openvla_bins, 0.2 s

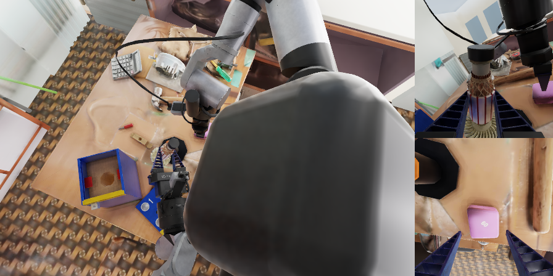R -17 -48 875, -10 29 95, 19 -93 31, 75. L -128 36 734, -15 -94 31, 89 1 46, 39. Camera 889, 0 -32 -95

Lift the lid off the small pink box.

130 129 132 126 129 124 184 128 128 128 129 139 125 0
